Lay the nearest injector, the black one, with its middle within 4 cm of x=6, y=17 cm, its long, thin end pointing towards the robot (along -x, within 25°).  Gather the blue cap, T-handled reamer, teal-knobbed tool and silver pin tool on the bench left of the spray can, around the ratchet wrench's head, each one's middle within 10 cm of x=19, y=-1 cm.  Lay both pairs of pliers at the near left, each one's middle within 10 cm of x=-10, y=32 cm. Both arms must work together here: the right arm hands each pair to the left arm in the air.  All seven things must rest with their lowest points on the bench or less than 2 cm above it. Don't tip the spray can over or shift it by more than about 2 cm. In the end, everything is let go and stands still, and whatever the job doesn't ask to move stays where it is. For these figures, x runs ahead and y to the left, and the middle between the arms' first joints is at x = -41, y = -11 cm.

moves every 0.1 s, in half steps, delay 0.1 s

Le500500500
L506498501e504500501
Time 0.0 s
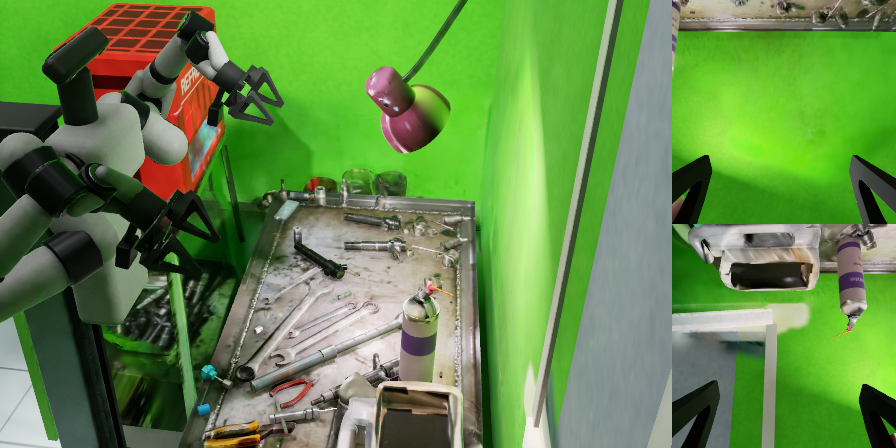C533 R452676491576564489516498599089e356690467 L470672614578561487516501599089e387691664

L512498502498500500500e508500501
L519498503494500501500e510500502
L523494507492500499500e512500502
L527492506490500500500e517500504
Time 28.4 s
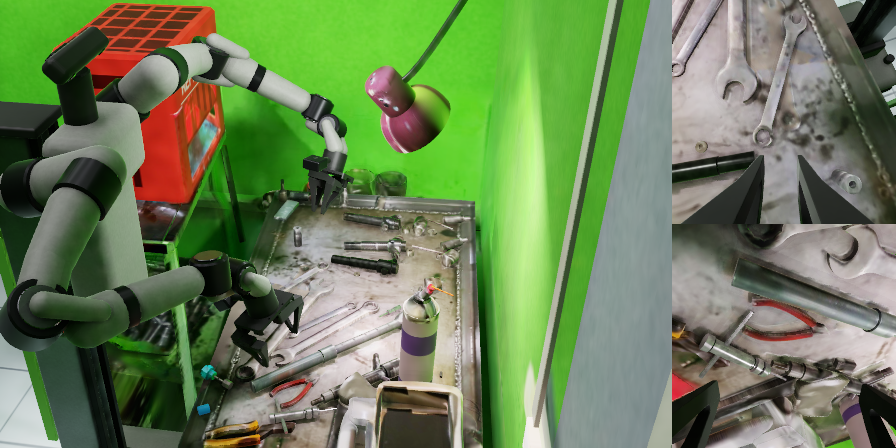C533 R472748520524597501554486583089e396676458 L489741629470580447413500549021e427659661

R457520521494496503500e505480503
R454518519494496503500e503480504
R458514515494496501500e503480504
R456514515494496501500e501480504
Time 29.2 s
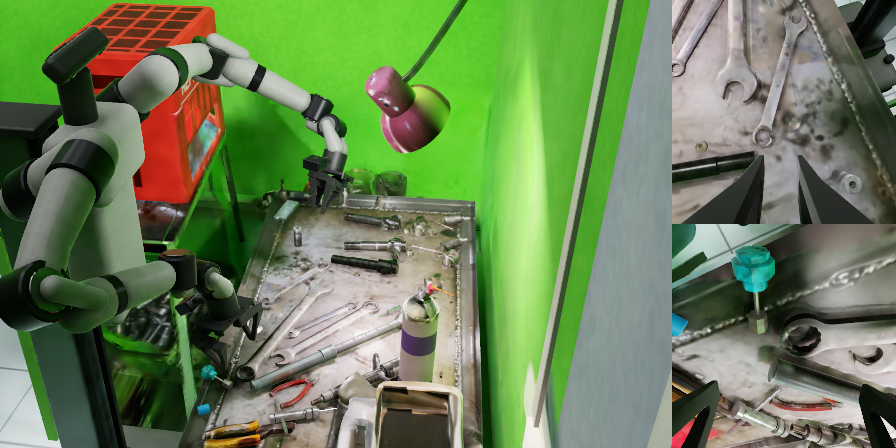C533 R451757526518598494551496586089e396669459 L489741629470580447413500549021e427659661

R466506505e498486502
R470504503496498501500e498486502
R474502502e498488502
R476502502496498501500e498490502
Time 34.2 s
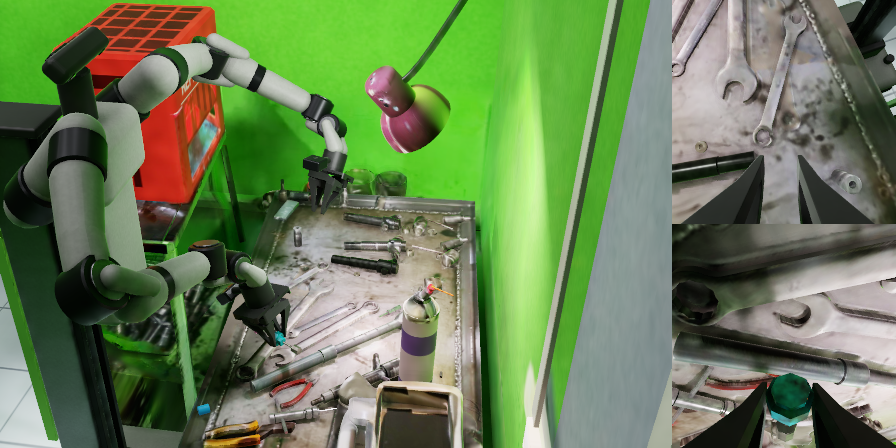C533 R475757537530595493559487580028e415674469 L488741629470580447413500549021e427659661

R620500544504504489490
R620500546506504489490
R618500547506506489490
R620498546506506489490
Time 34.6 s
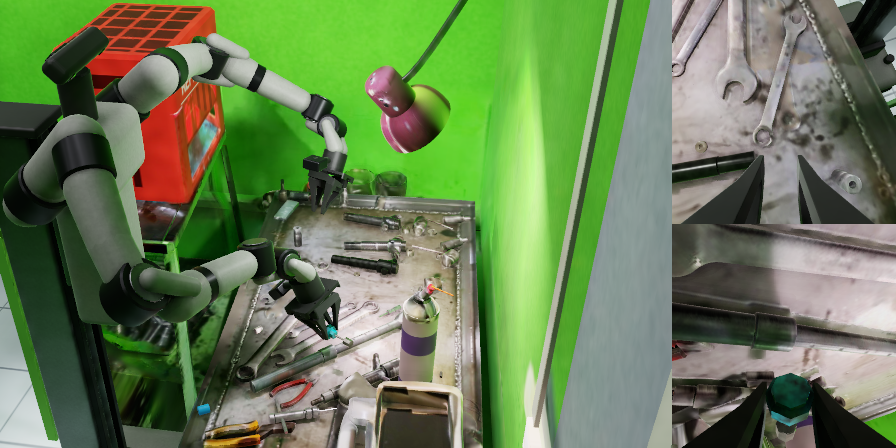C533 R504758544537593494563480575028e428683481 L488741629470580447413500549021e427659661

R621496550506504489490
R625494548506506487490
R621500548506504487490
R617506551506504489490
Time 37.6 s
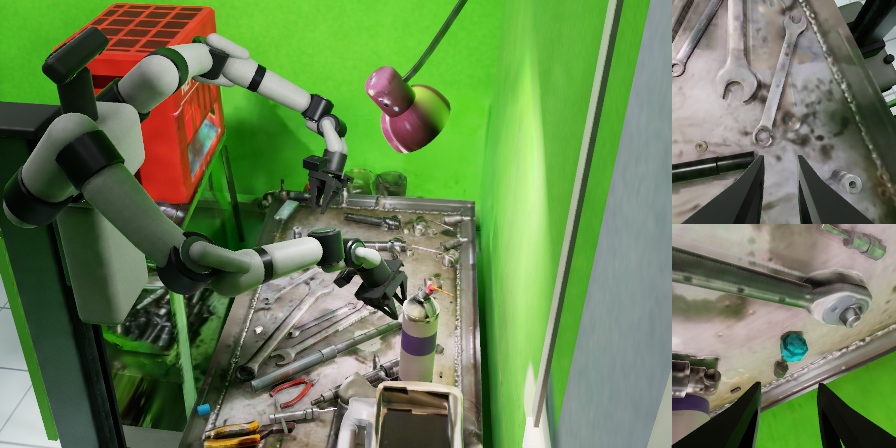C533 R530755555547588503549471582035e440684498 L488741629470580447413500549021e427659661

R398508429489474508500
R401506432489474508500
R403500434491474507500
R399502437491472507500
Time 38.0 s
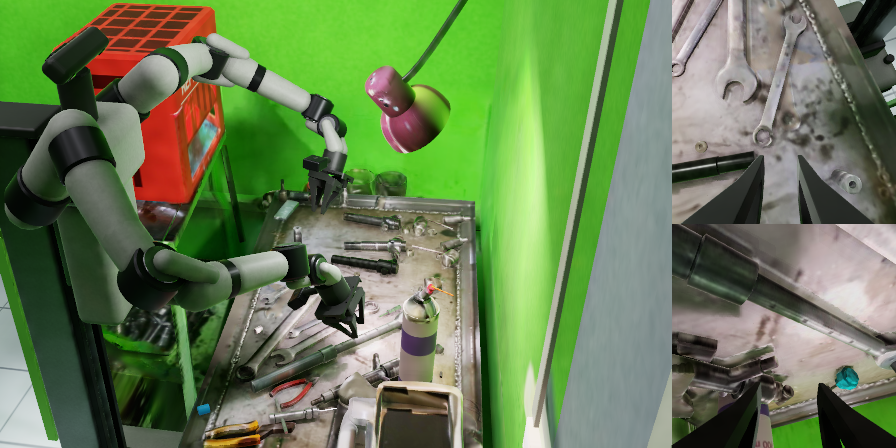C533 R506757542540591506530481593035e428675479 L488741629470580447413500549021e427659661

R401502432489472506500
R401502434489472506500
R403500436489472506500
R403500436489472506500
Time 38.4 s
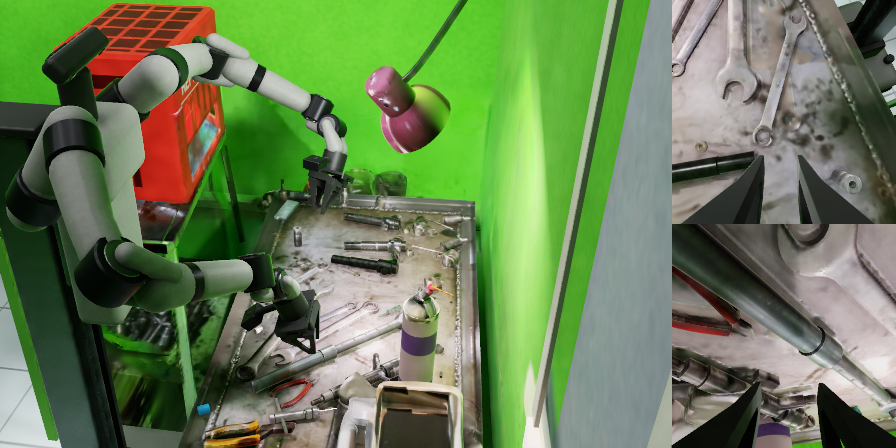C533 R484758531534594508510488599035e417665469 L488741629470580447413500549021e427659661

R401500436491472505500
R401500436491472505500
R401500436489472508500
R404500442491474507500
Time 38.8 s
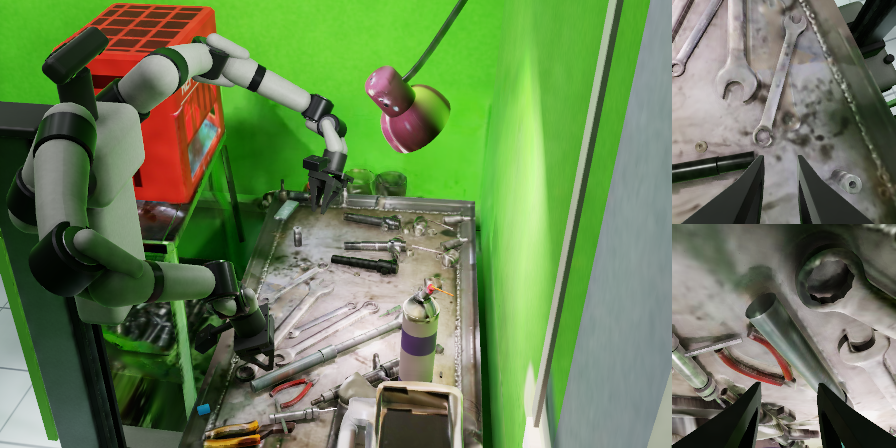C533 R463759520527596509488494599035e406656464 L488741629470580447413500549021e427659661

R408498443491474505500
R417500450493478505500
R429500456492482503500
R446498468494484503500
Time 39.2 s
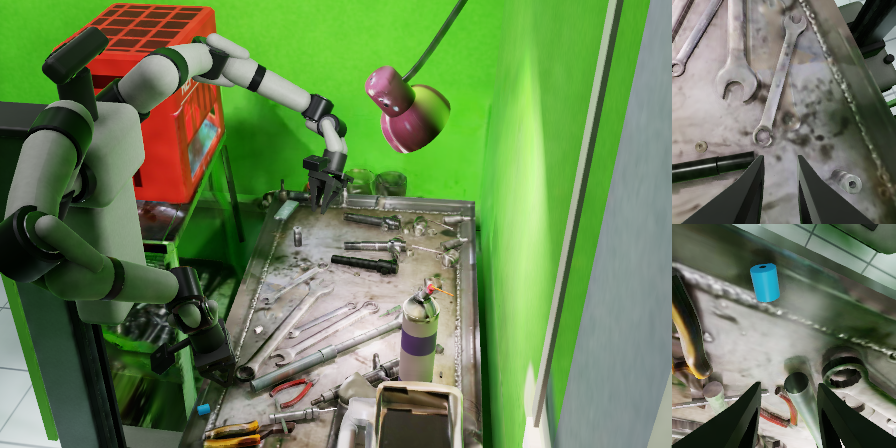C533 R446760511523597508471499596035e396649462 L488741629470580447413500549021e427659661

R456498474496488503500
R475496482498492500500
R480498487498496502500
R489498494
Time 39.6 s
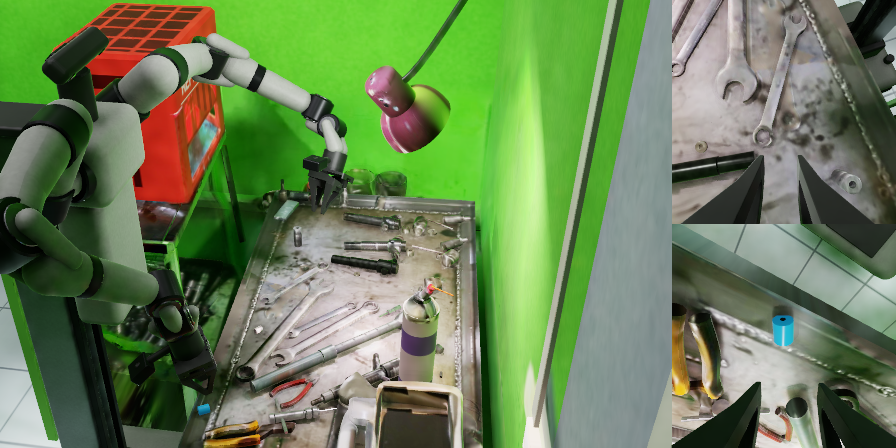C533 R440760507520598508465500594035e391647462 L488741629470580447413500549021e427659661

R493498497
R496500499
hold
hold
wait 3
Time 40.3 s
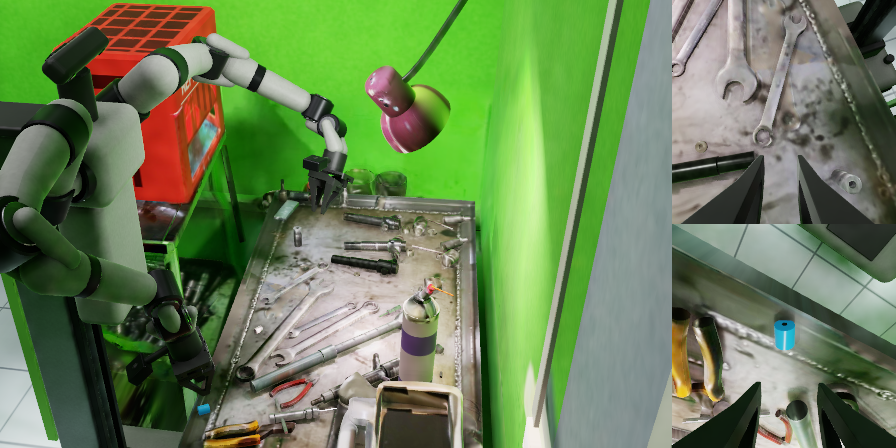C533 R439760507520598508465500594035e391647462 L488741629470580447413500549021e427659661

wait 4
R500526498
R500556498
R498564500
R497554507
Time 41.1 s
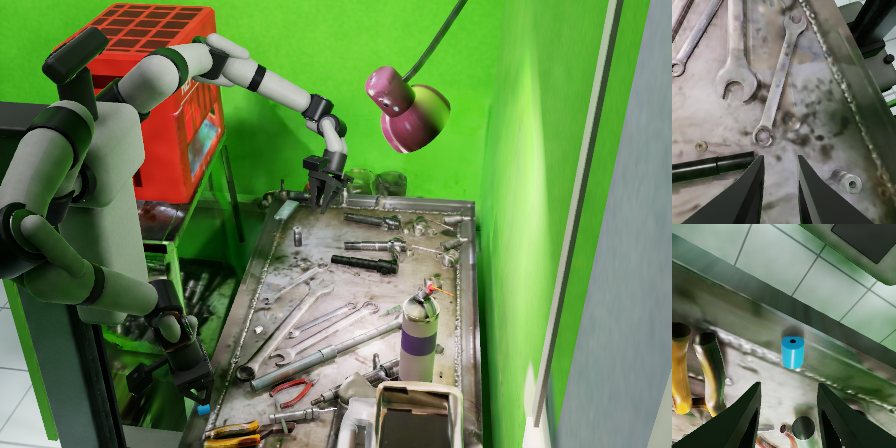C533 R439767506519598507465500594035e393650462 L488741629470580447413500549021e427659661

R503536504
R502524502
R507510503
R507504503
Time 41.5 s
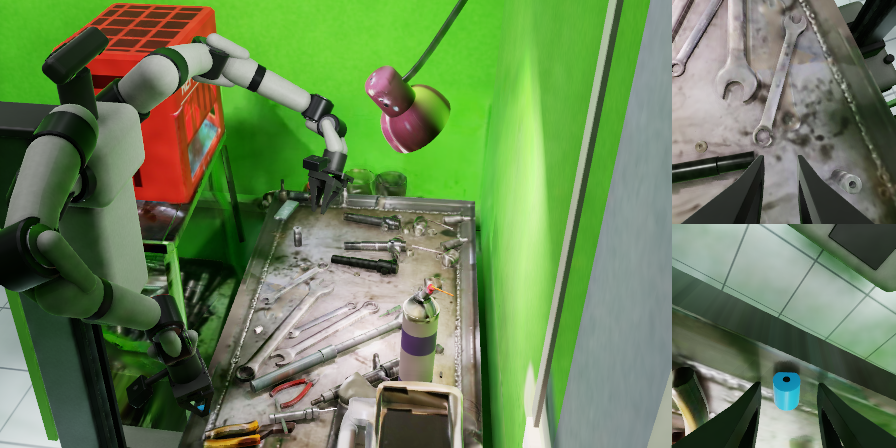C533 R438772506519598508464499593035e396654462 L488741629470580447413500549021e427659661

R506502501
R506502501
R504502499
R506502499
R506502499
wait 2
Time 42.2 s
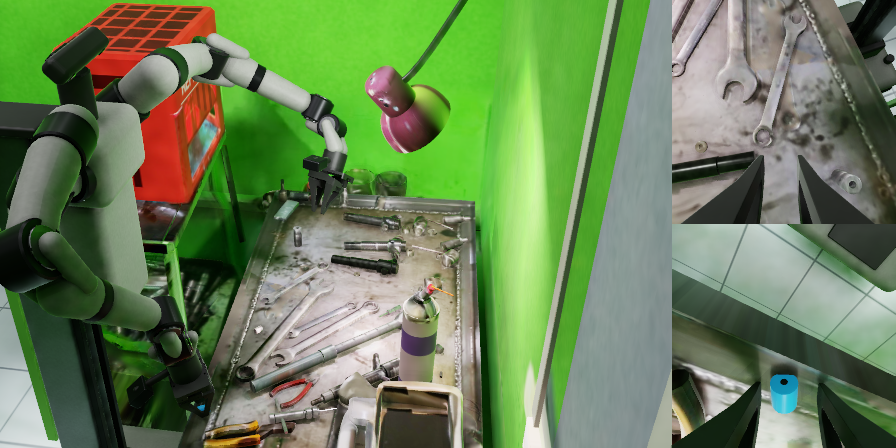C533 R438773506519598508464499593035e396654462 L488741629470580447413500549021e427659661

R502500500500500498495
R502500500500500498495
R502500500500500500492
R500500500500500500492
R498500500500500500492
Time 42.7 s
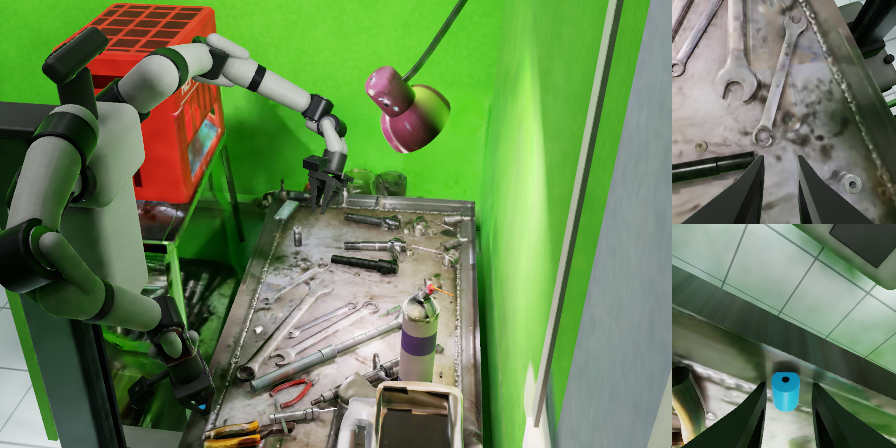C533 R439773506520598508464500593025e396654462 L488741629470580447413500549021e427659661

R498500500500500500492
R500500500500500500492
R502500500500500500492
R500500500500500500493
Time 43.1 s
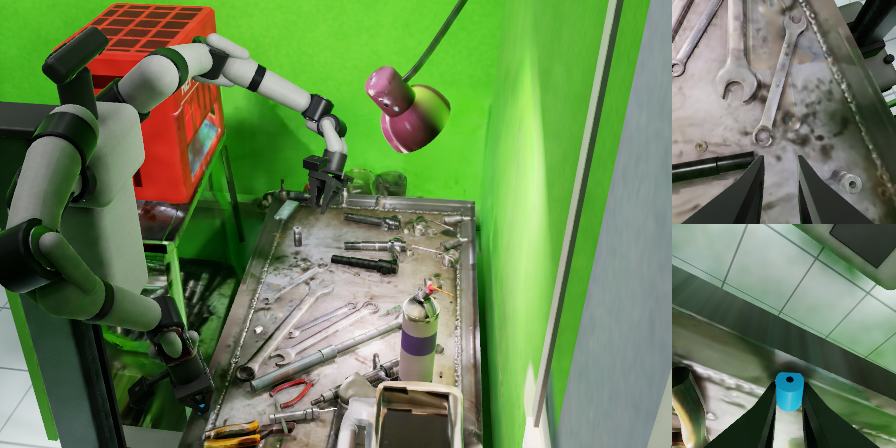C533 R439773506520598508464500593016e396654462 L488741629470580447413500549021e427659661

R500500500500500500494
R500500500500500500495
R500500500500500500506
R500470500500502500500
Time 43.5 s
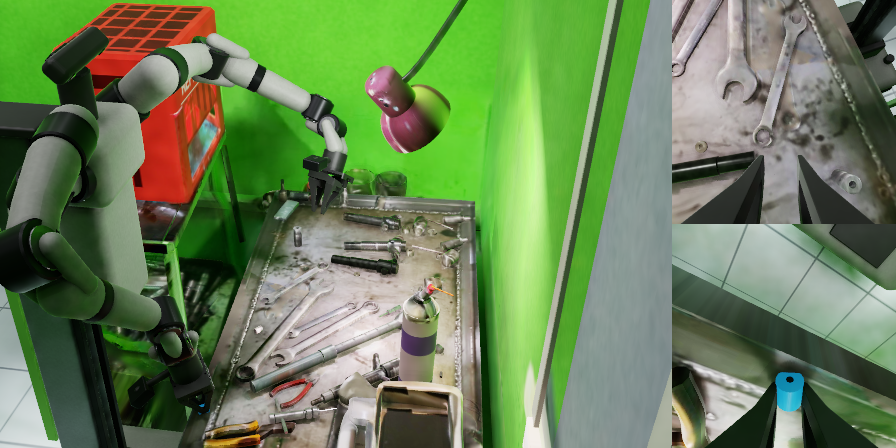C533 R439773506520598508464500593015e396653462 L488741629470580447413500549021e427659661

R500442500
R531422519502526500500
R556422534504546499500
R586446560506542497500
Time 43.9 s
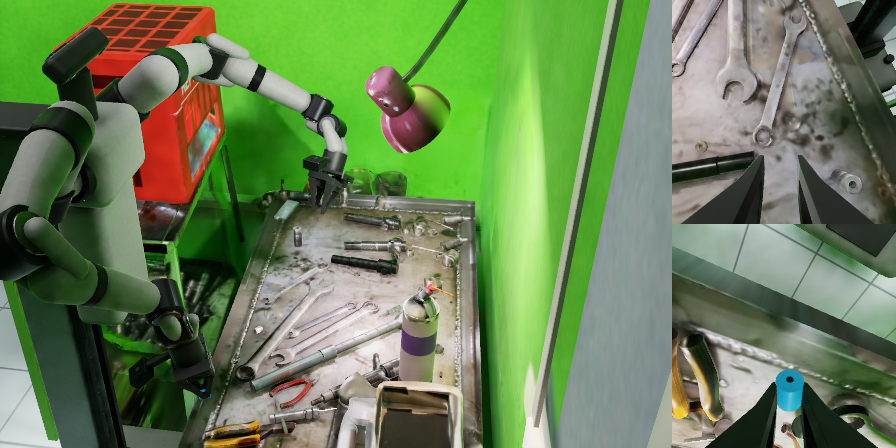C533 R441762509520598506476499597015e394650462 L488741629470580447413500549021e427659661

R602474571506534497500
R602496584506532499500
R596504584506534501500
R596504586508534501500
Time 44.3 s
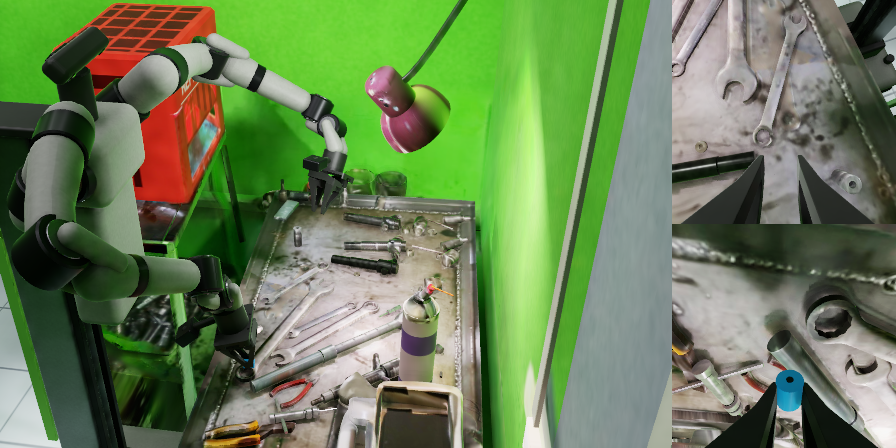C533 R462757522523597502504497600015e406656464 L488741629470580447413500549021e427659661

R599502588508532501500
R597502588508532501500
R597502588508534499500
R597502588508534501500
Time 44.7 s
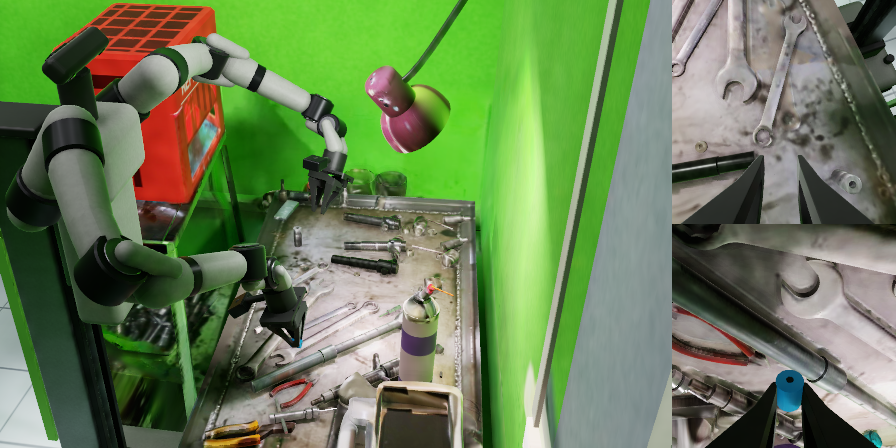C533 R484758537525597499529494596015e422668473 L488741629470580447413500549021e427659661

R595502591506534501500
R597500592508534501500
R593500595508532501500
R593508589508530501500
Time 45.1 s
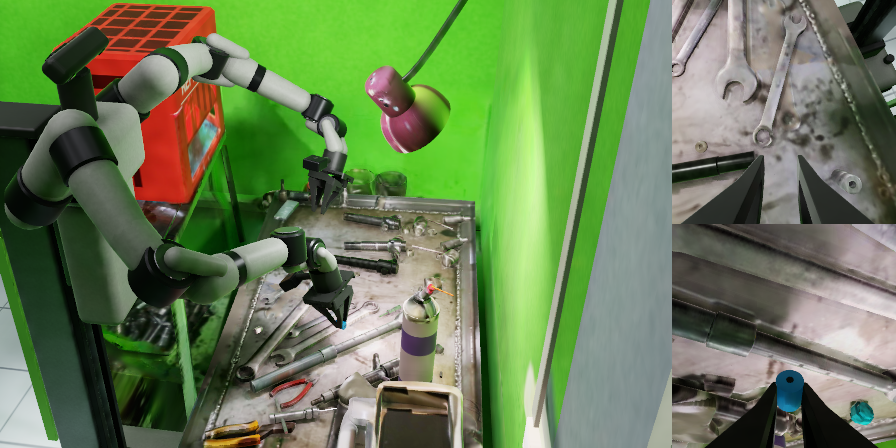C533 R505759552525597495553491585015e435680489 L488741629470580447413500549021e427659661

R591514589508530499500
R570532572506524499500
R546544560506518499500
R520548535504508499500
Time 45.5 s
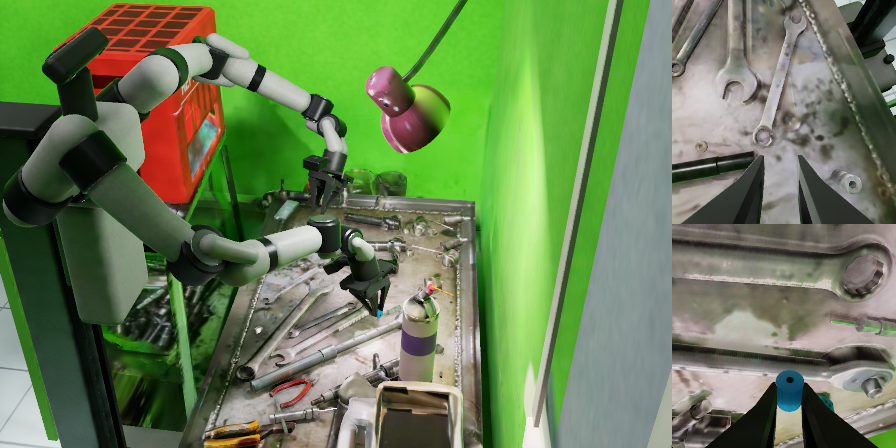C533 R522764565525597493569488572015e443687510 L488741629470580447413500549021e427659661

R505540519
R503526508
R503516504
R501504508
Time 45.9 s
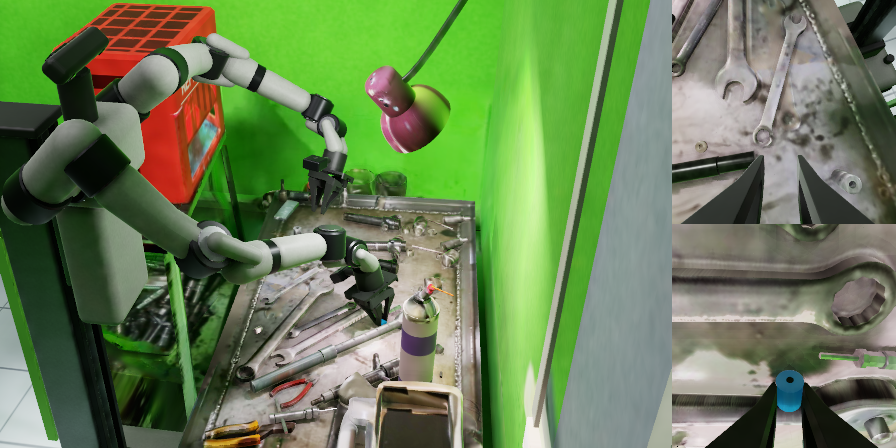C533 R524772567524597492571488570015e444690518 L488741629470580447413500549021e427659661

R503498506
R505496503
R505496503
R503496504
R503498504
hold
R502498502
R503496504
R502498502
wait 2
R502498502
R502498502502500500514
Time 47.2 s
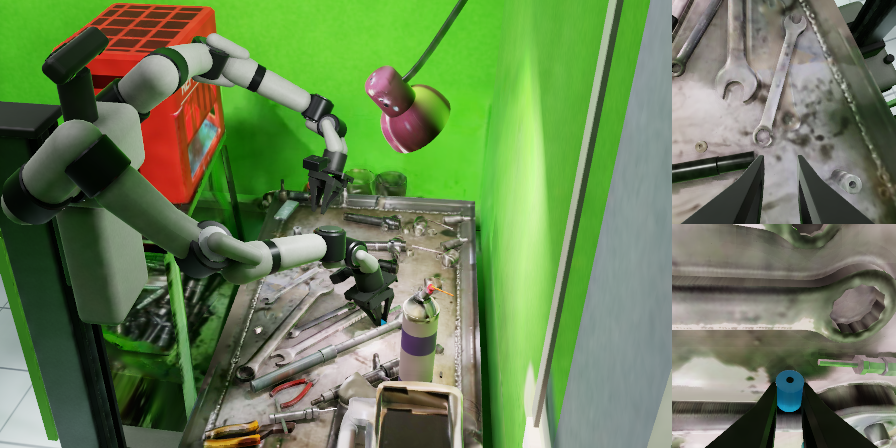C533 R524772568524597493571487570015e444690518 L488741629470580447413500549021e427659661

R502498502502500500513
R502498500502500500508
hold
hold
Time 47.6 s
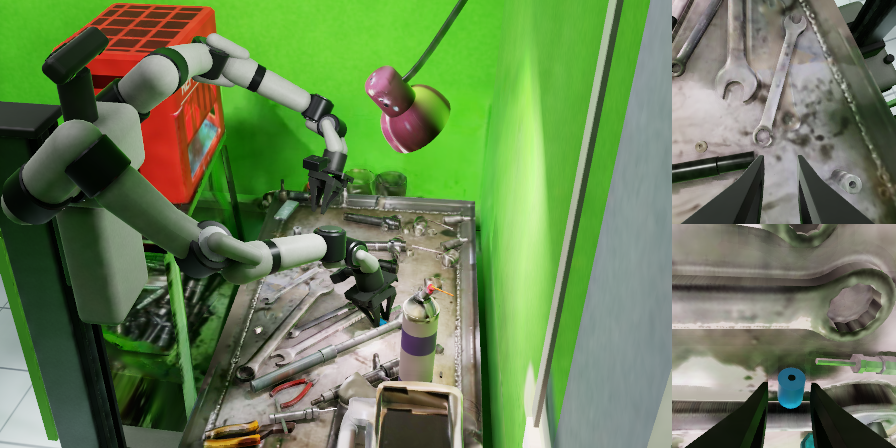C533 R524772568525597493571487570027e444690517 L488741629470580447413500549021e427659661

hold
R497470505500496500500
R492442503
R474428465493474497500
R455436428489452496500
R441474380486454498500
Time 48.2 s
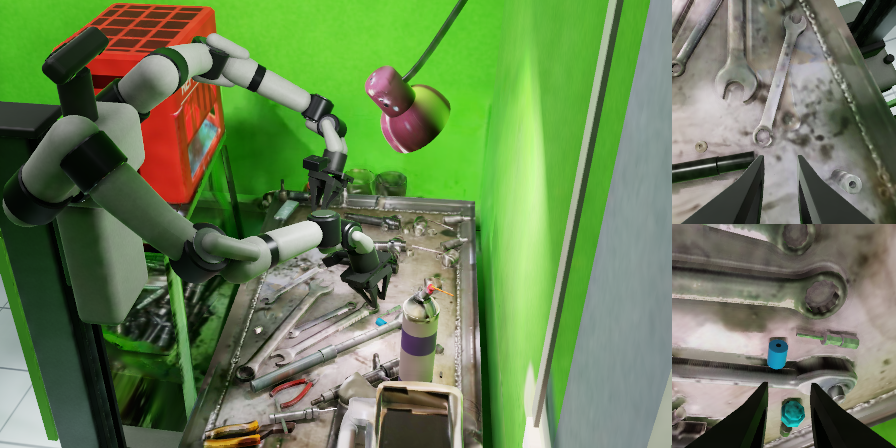C533 R518757568528596499554485583027e442685505 L488741629470580447413500549021e427659661

R442496361487464496500
R433508367490464498500
R430510375490462498500
R438506376489462496500
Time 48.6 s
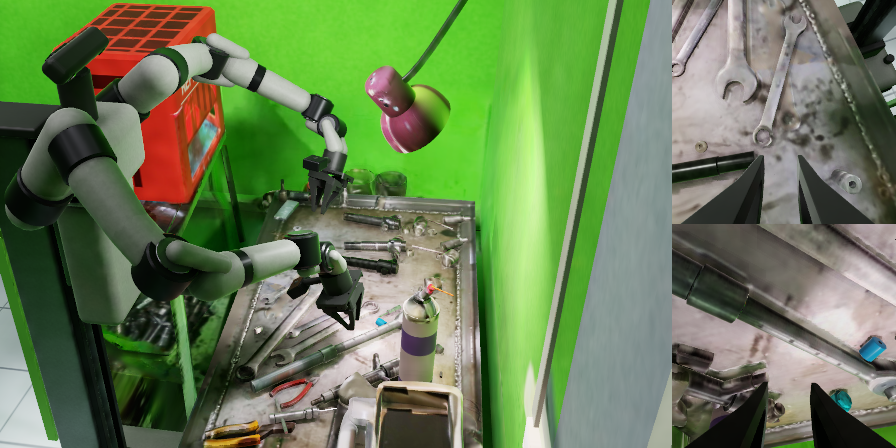C533 R505758543530595502528489596027e432674483 L488741629470580447413500549021e427659661

R438504374489460496500
R434506377489460496500
R434506377489462496500
R441506390491466497500
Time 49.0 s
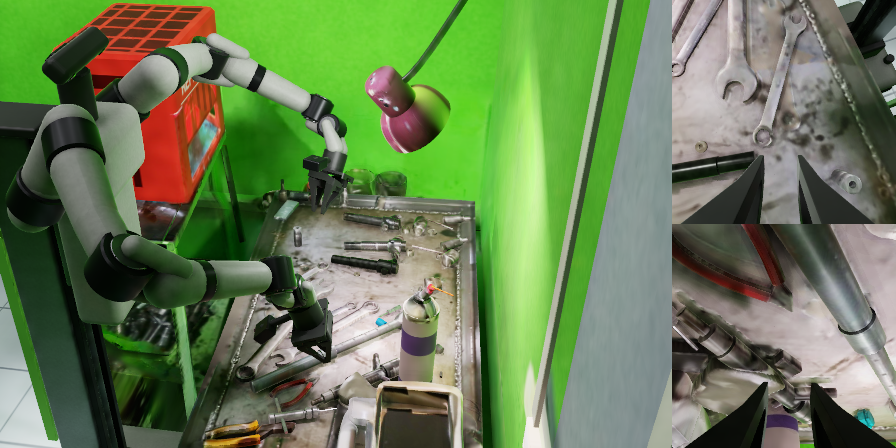C533 R493759521533594506497494600027e421665471 L488741629470580447413500549021e427659661

R446504401491470497500
R459502427493476497500
R465502443494482499500
R476502461496488499500
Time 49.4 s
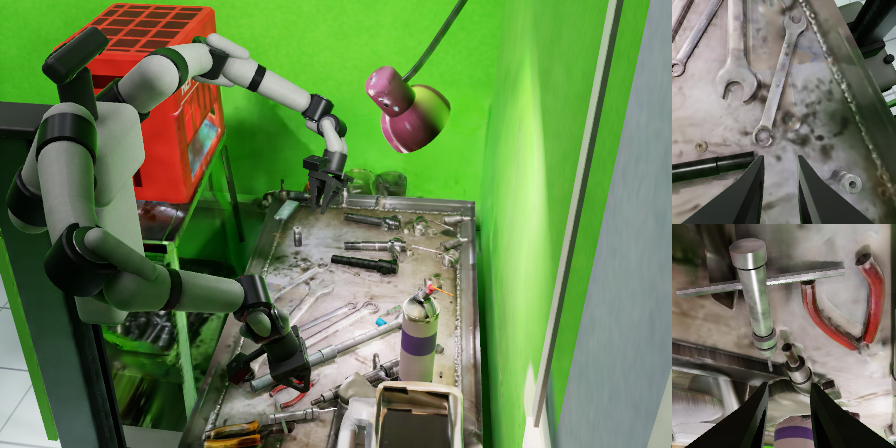C533 R484759506534594509478499598027e412659466 L488741629470580447413500549021e427659661

R482502474498492500500
R488502486
R493502493
R495502497
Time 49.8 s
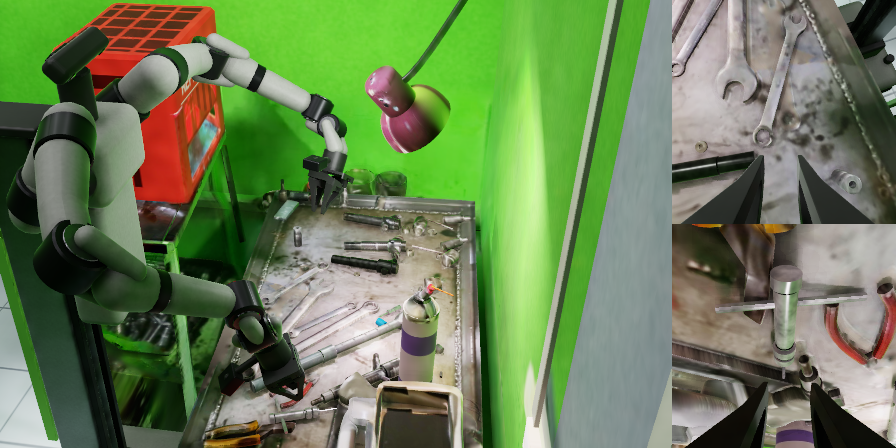C533 R483759503534594509475499597027e410657465 L488741629470580447413500549021e427659661

R495502497
R495502497
R495502497
R495502497
R495502497
R498500498
R498500498
hold
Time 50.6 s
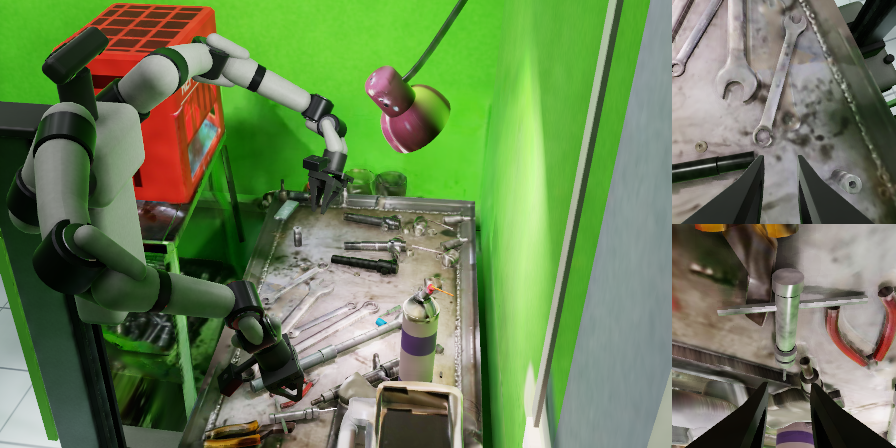C533 R482759502534594509475500597027e410658465 L488741629470580447413500549021e427659661

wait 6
R504528499
R506556497500502500500
R502566502
R502554512
R506534511
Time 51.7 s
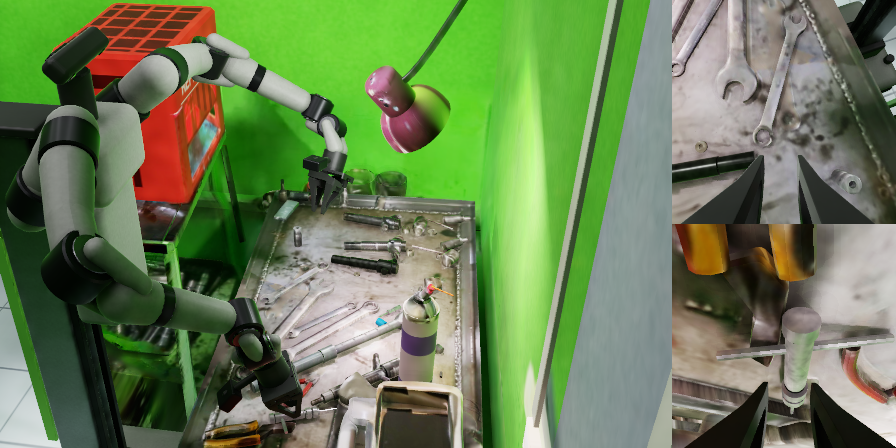C533 R481770501533594508475500597027e412663466 L488741629470580447413500549021e427659661

R505522505
R505512505
R505510505
R503504504
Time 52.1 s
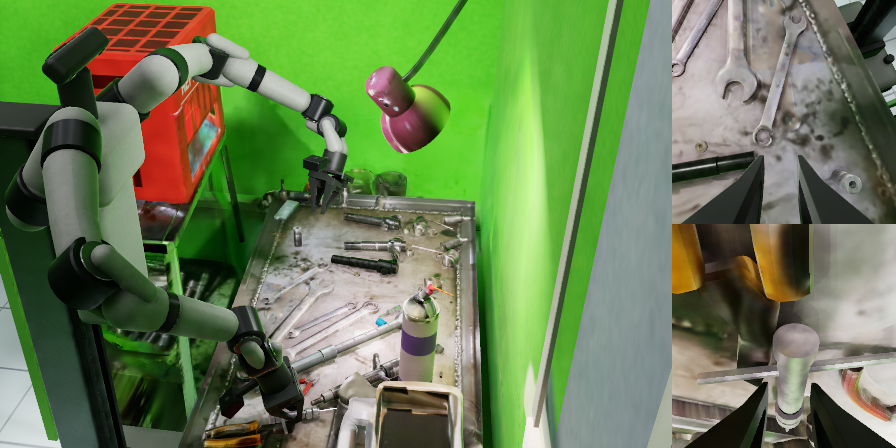C533 R482772502533594509475500597027e413665466 L488741629470580447413500549021e427659661

R504502499
R506502501
R506500499
R504502501
R504502501
R504500499
R504500499
R504500501
R504500501
R506500499
R506500499500502498473
R504500501500502498473
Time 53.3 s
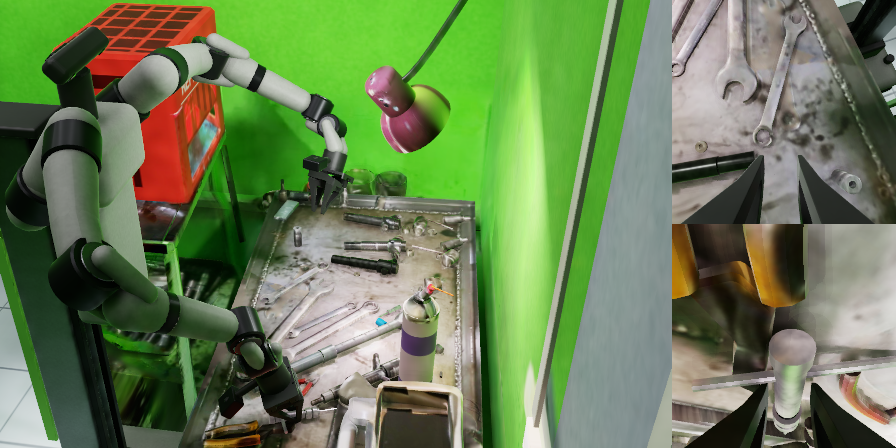C533 R482772502533594509475499597023e413665466 L488741629470580447413500549021e427659661

R504500501500502500481
R506502499500502498481
R504502499500502498481
R504468501500506500490
R506436501500508500490
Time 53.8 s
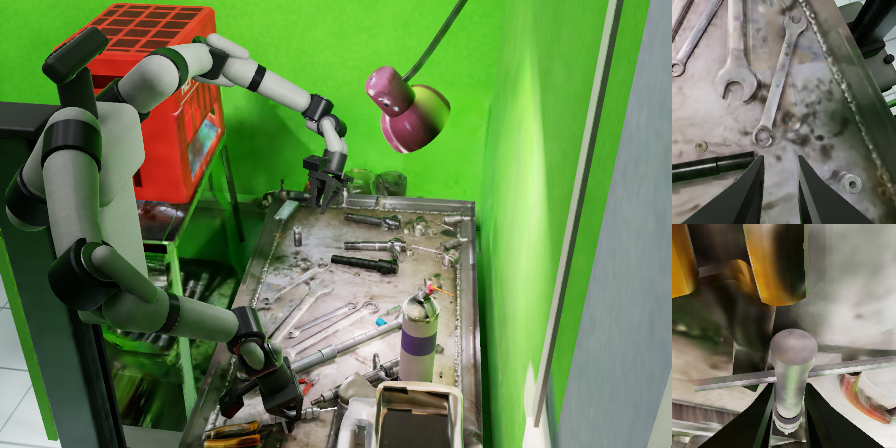C533 R482772502533594509476500597019e413665466 L488741629470580447413500549021e427659661

R532416538506528497490
R556416564507550493490
R573444606509546493490
R578472628509538495490
